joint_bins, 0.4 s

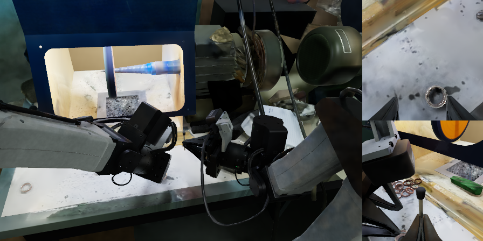R joints -1 91 16 56 -53 -12, 313 -117 115, 57 80 -20, 80 -59 -6, 2. L joints -46 101 55 -9 -8 -11, 310 -38 53, 49 -31 -81, -54 -84 0, 44. Camera -78 -2 564, 72 -17 -68, -16 -98 7

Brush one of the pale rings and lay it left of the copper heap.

125 137 120 160 132 150 0 128 128 128 129 128 128 113
